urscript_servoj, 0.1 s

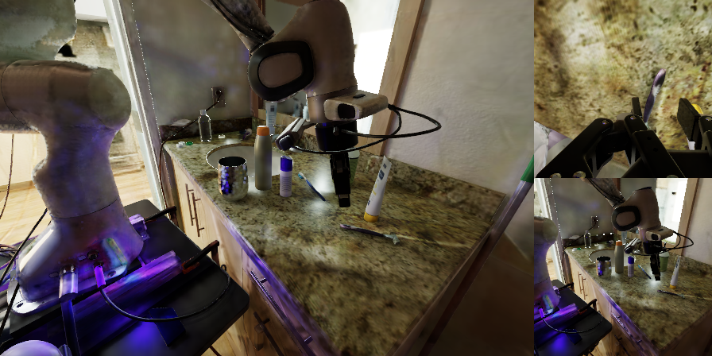R joints 44 16 -83 -143 23 158 4, 383 -364 93, 12 -23 -96, 89 45 0, 40. Camera -18 -507 327, 66 61 -44, 68 -73 2
servoj([0.7709, 0.2754, -1.4512, -2.4977, 0.4059, 2.7511, 0.0780])
rq_move(139)

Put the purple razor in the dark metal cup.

servoj([0.7539, 0.3057, -1.4360, -2.4880, 0.4199, 2.7501, 0.1212])
rq_move(140)
